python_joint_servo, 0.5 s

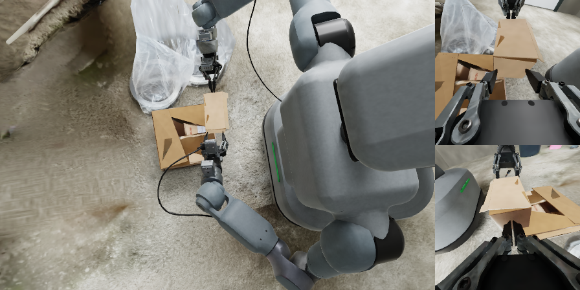R joints -75 18 1 78 40 29 -67, 242 -313 231, 3 84 -54, 98 -12 -13, 5. L joints 50 -65 20 -95 -4 23 55, 259 -147 229, -17 -82 -55, -98 9 17, 61. Camera 279 62 1333, -2 -14 -99, -99 15 0
right.servo_j([-1.305, 0.317, 0.017, 1.366, 0.696, 0.501, -1.162])
right.gripper.move(0.005)
left.servo_j([0.877, -1.138, 0.340, -1.655, -0.064, 0.402, 0.955])
left.gripper.move(0.061)

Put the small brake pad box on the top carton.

right.servo_j([-1.124, 0.434, 0.042, 1.420, 0.515, 0.366, -1.109])
left.servo_j([0.685, -1.183, 0.332, -1.490, -0.093, 0.399, 1.075])
left.gripper.move(0.060)
